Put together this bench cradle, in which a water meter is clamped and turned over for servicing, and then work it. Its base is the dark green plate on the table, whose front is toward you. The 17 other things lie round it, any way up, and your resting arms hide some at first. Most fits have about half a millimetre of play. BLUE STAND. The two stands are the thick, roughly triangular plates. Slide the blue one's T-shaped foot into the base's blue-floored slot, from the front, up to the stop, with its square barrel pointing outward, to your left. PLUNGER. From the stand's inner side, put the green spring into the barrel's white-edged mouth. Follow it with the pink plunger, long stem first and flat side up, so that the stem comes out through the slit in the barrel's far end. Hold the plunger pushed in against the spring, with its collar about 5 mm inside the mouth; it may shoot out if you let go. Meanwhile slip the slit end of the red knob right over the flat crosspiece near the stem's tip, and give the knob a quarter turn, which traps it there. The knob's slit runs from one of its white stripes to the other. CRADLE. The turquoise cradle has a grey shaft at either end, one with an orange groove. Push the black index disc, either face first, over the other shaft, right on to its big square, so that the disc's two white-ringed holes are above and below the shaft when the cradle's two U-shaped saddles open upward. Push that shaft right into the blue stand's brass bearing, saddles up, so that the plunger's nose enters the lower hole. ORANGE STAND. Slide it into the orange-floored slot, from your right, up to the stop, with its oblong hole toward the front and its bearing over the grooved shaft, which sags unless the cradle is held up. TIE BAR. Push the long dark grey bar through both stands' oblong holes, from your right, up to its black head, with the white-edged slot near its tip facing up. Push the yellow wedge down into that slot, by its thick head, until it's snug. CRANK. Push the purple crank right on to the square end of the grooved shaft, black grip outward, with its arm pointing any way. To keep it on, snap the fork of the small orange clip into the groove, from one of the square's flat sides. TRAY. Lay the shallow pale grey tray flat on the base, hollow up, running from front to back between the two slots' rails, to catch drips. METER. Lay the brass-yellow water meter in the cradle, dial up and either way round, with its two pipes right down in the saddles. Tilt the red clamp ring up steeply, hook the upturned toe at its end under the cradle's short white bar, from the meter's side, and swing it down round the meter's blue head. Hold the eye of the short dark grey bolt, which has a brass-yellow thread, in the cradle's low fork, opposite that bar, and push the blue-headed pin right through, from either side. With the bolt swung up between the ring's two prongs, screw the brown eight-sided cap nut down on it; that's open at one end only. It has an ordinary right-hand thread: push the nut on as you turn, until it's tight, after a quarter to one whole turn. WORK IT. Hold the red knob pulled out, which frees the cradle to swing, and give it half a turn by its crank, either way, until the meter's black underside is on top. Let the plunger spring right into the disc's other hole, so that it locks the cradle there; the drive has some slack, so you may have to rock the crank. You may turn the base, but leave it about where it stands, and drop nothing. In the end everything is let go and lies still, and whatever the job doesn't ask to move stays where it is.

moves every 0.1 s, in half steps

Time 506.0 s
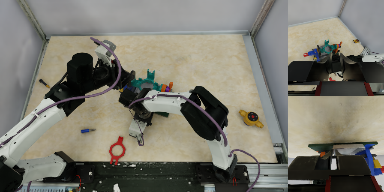C561 R498733363508596526406499535010 L483666367571531563570465438029

R507466484497504497500
R505452474497506499500
R496438450499506498500
R487428428500506500500
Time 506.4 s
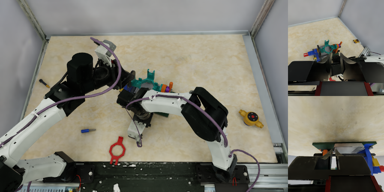C561 R497730359511596524407502537010 L483666367571531563570465438029

R495416427501510502500
R508408437503516501500
R547410471502532499500
R576414496503544497500
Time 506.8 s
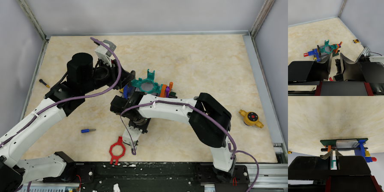C561 R496720350512597523409501542010 L483666367571531563570465438029

R601424512503554497500
R614430518504558494500
R619436520504560494500
R617442515504558494500
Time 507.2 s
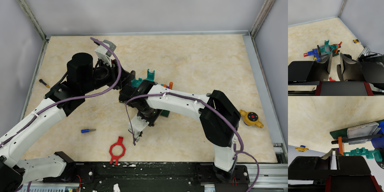C561 R511713353521596519424504565010 L483666367571531563570465438029

R616448511504558494512
R614450512507560497512 L499504498
R625452512507564497521 L499506496
R631458505506564493513 L501504497
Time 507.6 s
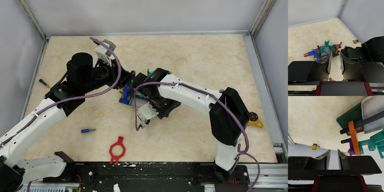C561 R526707356528595514447503584030 L483666367571531563570465438029

R639468500503568490521
R646474495502568489512
R644482489499566487519
R642486484499564487512
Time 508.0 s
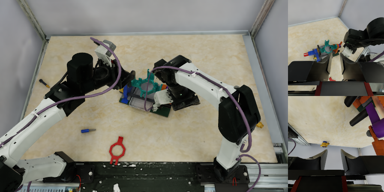C561 R546704360534594504479503598052 L483666367571531563570465438029

R636492480499562487520
R632496477499562487512
R632500475499562486520
R631502473499562486513
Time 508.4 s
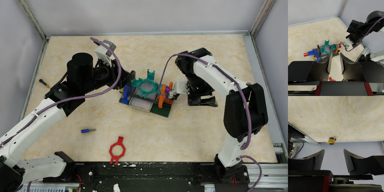C561 R566705360537593493513502599075 L483666367571531563570465438029

R643512470498570484515
R657522467495578482507
R658540465494578483505
R650554466492574484500
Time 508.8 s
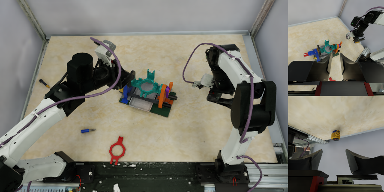C561 R590708356537590476552501586086 L483666367571531563570465438029

R608556469493554488500
R575554473493536492500
R538536481496518495500
R516522485497506497500
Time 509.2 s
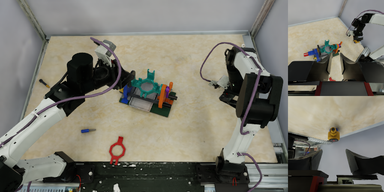C561 R602714354534588467568501573086 L483666367571531563570465438029

R508512486
R506508487
R505506485
R505506485
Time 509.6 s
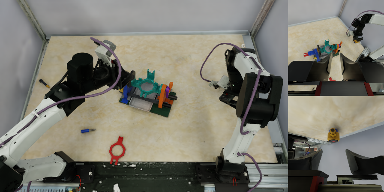C561 R602715354534588467568501573086 L483666367571531563571465438029

R503504486
R503502492
hold
hold
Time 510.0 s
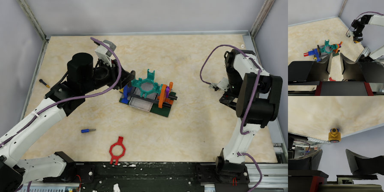C561 R602716352535587466568502573086 L483666367571531563571465438029

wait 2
R494470502504498511500
R488442507509496522500
R503454507527496532500
R519472510547496538500
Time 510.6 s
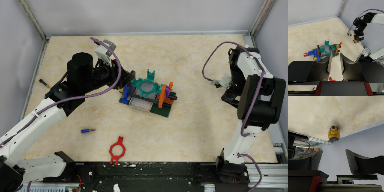C561 R603712353529591471569501573086 L483666367571531563570465438029

R519508488538500531500
R510540477521500522500
R494544496508494516500
R487534511505492513500
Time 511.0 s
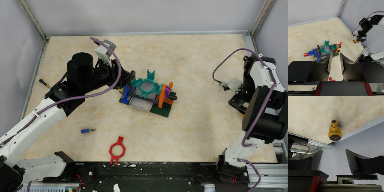C561 R606714347521595478571500570086 L483666367571531563570465438029

R492514523508492510500
R491508521507494508500
R491508516505494507500
R490506513503494507500
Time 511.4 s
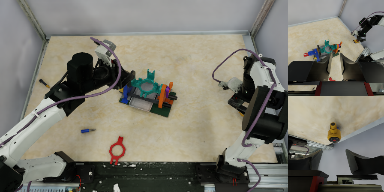C561 R606715348520596481570499571086 L483666367571531563570465438029

R493506509503496507500
R494504507
R498502505
R500500504
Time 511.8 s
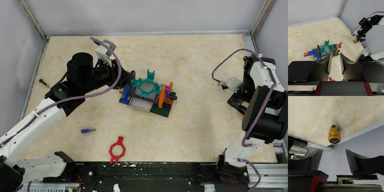C561 R605716349518597482569501572086 L483666367571531563570465438029

hold
hold
hold
hold
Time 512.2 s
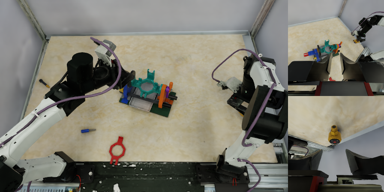C561 R605716349517597482569501572086 L483666367571531563570465438029

R501496502
R501496502
R501496502
R504524511505500496494
R505546519507498497494
R507562523509498496495
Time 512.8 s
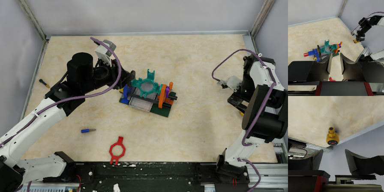C561 R606718351518597485569498572081 L483666367571531563570465438029

R505570507
R502564495500498500500
R503554490
R500544489
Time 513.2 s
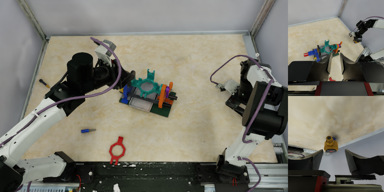C561 R606726352519597486569497573080 L483666367571531563570465438029

R500538483496498501500
R498532479494500502500
R499530475493500503500
R498530473491502504500
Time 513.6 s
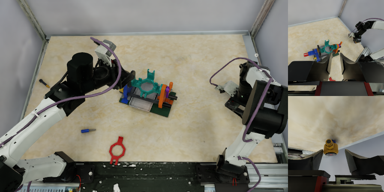C561 R607729352519597486568497573080 L483666367571531563570465438029

R497530469491500504500
R497528471493500503500
R496522474492500501500
R497516480494500500500
